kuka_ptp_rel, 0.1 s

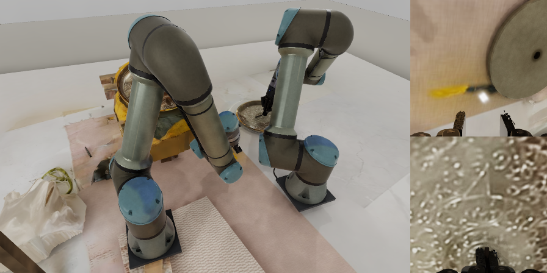R joints 56 -59 106 -126 -79 -135, 549 -445 26, -4 25 -97, -98 -19 0, 5. L joints 10 -70 140 -188 -67 11, 314 -134 75, 46 -35 -82, 89 16 43, 35. Camera -428 258 810, 73 -25 -64, -32 -95 0

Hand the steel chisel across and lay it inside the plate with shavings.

R: GRIP(3.9)
L: GRIP(34.9)
